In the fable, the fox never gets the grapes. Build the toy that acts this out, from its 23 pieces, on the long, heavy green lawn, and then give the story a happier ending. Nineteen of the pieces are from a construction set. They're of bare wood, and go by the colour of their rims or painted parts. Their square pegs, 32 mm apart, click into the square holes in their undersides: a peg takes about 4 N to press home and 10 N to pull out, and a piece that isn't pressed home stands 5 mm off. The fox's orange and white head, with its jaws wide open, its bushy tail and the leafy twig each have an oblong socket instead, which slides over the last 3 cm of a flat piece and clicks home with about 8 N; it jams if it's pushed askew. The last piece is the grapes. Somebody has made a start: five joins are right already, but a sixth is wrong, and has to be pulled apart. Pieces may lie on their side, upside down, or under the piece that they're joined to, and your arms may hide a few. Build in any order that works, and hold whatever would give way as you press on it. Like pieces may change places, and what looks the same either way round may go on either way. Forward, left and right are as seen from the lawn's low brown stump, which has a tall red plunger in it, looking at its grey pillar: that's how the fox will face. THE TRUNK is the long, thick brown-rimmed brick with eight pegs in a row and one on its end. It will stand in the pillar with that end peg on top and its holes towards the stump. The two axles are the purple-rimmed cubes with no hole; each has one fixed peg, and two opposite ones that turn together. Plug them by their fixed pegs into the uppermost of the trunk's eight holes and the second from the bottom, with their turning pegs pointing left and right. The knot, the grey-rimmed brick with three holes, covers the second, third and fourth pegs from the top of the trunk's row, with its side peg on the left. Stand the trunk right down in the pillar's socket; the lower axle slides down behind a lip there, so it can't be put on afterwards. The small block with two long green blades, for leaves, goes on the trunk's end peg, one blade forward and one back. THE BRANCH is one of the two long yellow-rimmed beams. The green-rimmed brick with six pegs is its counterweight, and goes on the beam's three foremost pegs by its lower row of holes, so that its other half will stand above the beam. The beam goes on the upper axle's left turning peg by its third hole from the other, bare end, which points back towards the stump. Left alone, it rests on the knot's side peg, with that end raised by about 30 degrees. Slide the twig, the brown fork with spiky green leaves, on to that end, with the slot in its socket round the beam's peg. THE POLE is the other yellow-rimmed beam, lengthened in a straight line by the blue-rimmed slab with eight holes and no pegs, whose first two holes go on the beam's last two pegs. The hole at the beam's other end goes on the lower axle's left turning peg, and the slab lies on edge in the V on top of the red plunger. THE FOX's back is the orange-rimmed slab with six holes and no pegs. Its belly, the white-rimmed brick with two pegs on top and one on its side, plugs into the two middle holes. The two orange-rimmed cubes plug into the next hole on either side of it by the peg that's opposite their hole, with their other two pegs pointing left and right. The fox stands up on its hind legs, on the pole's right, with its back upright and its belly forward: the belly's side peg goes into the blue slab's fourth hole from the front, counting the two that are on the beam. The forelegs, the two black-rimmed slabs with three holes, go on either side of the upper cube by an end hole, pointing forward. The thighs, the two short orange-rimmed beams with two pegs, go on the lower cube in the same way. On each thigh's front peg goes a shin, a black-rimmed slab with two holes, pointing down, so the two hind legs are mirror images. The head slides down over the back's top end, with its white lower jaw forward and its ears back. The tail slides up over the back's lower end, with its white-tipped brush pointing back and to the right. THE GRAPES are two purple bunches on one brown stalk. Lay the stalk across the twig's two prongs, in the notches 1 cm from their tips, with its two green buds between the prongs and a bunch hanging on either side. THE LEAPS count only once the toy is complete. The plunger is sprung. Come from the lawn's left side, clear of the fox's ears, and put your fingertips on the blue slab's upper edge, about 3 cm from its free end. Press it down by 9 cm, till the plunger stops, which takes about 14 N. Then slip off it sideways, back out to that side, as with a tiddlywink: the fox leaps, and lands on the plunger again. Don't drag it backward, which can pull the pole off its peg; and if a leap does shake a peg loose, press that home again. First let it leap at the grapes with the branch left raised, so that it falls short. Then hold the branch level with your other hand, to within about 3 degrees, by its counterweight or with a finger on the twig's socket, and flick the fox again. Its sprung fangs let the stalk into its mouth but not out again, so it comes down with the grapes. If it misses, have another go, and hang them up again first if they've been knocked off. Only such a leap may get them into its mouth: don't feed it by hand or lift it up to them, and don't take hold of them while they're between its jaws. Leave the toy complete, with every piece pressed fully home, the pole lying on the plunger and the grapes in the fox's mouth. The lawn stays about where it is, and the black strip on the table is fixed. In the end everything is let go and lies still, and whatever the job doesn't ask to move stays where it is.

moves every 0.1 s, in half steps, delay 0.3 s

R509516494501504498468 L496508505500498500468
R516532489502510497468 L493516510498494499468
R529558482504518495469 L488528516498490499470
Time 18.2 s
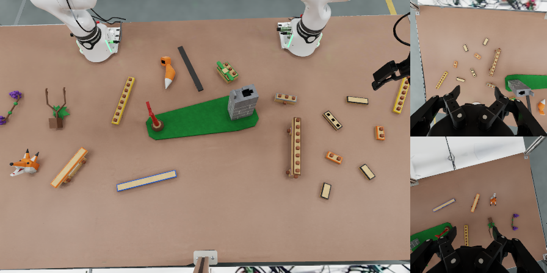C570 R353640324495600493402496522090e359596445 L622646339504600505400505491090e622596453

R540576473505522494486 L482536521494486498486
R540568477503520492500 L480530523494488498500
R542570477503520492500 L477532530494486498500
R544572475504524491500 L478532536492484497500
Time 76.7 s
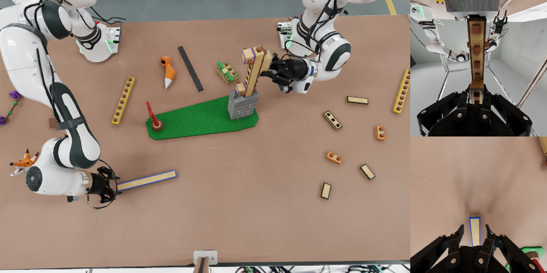C570 R408754290531594509475499597058e371641393 L545679377411463475528499404032e623598447

L498492506
L498492506
L498492506
L498492506
L498492506
L498492506
L499494504
L500496503
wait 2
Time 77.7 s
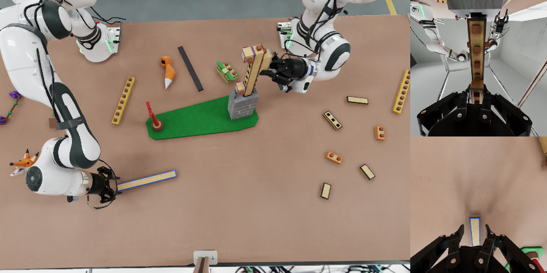C570 R408754290531594509475499597058e371641393 L544678378411462475527499404032e623598447

hold
hold
hold
hold
L502500497
L502502497
L502502497
L502502497
L502502497
L502502497
L502502497
L502502497
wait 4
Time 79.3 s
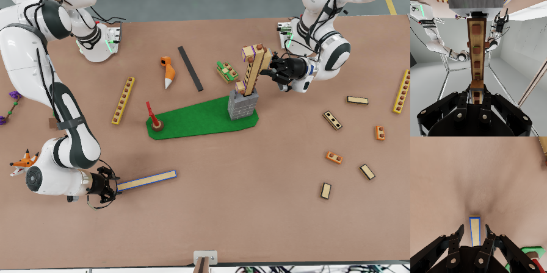C570 R408754290531594509475499597058e371641393 L545678378411462475527499404032e623598447

L498504499
L498506499
L500506497
L500506497
L498506496
L498506496
L498506496
L498506496
L498506496
L498506496
L498504499
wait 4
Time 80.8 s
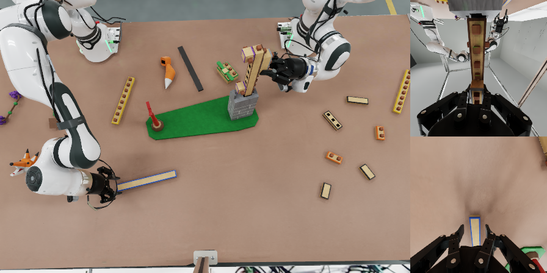C570 R408754290531594509475499597058e371641393 L545679378411462475528498404032e623598447

hold
hold
hold
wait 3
L500498497
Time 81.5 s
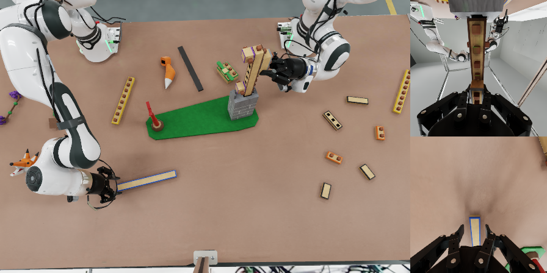C570 R408754290531594509475499597058e371641393 L545679378411462475528499404032e623598446

L498500496
L498500496
hold
hold
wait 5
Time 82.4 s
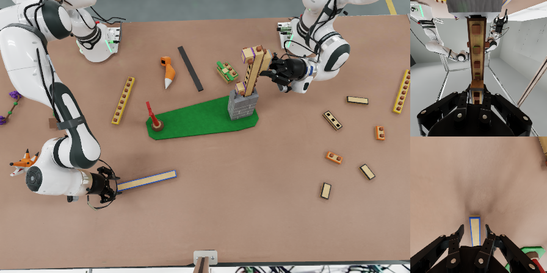C570 R408754290531594509475499597058e371641393 L545679378411462474528499404032e624598446

hold
L498504503
L498504503
L498502503
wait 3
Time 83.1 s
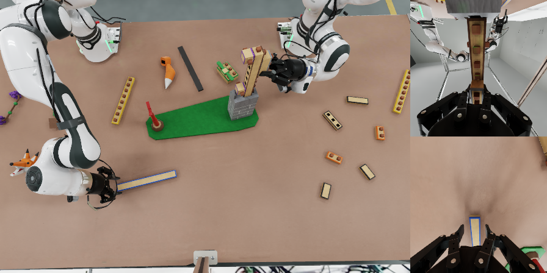C570 R408754290531594509475499597058e371641393 L544679378411462474528499404032e624598445

L500502503
L500504503
L500504503
hold
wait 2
